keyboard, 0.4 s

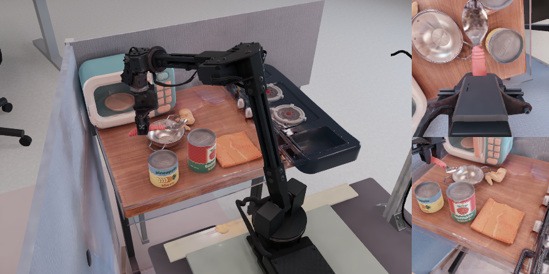R -139 536 697, 1 99 -10, 14 -10 -98, 23. Camera 641, 0 63 78, 100 0 0

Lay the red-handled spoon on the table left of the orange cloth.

> a2 f16 s1 x23
